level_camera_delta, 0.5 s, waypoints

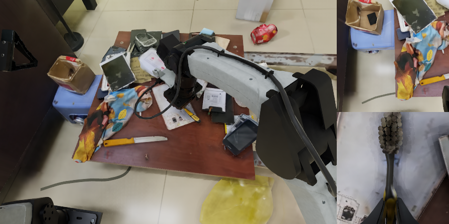R 7 535 327, -10 99 9, 72 1 69, 11. L -331 253 267, 5 89 45, 99 0 -12, 98. Camera 561, -5 87 48, 100 6 0

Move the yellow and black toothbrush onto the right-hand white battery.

R568469508504466504489 L500500500
